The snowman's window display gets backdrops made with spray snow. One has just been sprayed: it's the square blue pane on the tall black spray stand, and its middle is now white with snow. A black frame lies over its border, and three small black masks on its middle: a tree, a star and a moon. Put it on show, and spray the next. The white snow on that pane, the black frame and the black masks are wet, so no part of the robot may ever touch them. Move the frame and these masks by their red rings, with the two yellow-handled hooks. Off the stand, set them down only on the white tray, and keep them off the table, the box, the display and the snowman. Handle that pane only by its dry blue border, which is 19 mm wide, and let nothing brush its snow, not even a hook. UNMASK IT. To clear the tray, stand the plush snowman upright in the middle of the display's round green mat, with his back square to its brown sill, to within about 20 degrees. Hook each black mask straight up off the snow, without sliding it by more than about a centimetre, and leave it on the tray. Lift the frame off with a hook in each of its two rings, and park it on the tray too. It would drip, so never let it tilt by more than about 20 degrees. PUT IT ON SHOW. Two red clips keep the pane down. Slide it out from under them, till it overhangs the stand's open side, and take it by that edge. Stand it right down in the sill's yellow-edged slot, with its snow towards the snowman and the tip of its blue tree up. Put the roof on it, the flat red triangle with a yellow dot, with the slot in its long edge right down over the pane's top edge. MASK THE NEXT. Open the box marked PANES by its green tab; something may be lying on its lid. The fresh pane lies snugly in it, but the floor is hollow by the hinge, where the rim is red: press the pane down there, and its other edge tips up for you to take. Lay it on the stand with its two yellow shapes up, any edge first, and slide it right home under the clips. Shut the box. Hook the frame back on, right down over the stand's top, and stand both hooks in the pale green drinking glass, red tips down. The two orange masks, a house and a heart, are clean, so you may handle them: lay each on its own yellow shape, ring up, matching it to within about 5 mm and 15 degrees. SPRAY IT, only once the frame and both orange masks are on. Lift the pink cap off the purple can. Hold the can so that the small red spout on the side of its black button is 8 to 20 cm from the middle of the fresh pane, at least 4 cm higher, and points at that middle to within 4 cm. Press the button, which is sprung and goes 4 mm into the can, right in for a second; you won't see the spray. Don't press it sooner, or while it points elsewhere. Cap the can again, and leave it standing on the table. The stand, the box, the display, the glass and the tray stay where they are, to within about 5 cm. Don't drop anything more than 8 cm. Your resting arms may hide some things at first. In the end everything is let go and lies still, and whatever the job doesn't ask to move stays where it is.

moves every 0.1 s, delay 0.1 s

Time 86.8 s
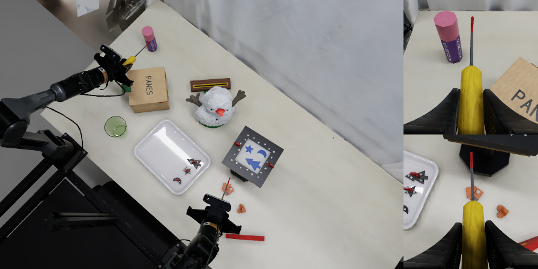C576 R515762259523586546593494465022 L436775387543566562579506439022

R540479506511506495490 L530487472494501495490
R531485506508504497490 L522490479496501497490
R533491505508505498490 L522491479495501497490
R538495503508506499490 L524491476494501497490
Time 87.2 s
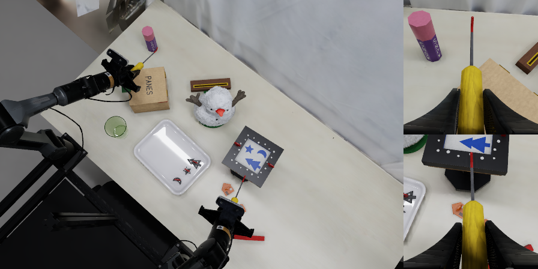C576 R525757259528581552591494459022 L444772379546568557578499438022

R545495503509507498490 L529490471493502496490
R535496503507506498490 L521492478494501496490
R526502508505504499490 L521493477494501497490
R521508511504502500490 L523494473493502497490
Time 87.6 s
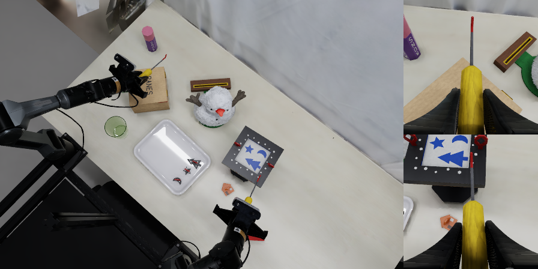C576 R535757260531578555589497454022 L452769372551569552576492436022

R521513514503502500490 L528492468492503497490
R516510511503502499490 L521495476494502498490
R513510509502502499490 L520498475494502498490
R509513509 L521499471493502499490
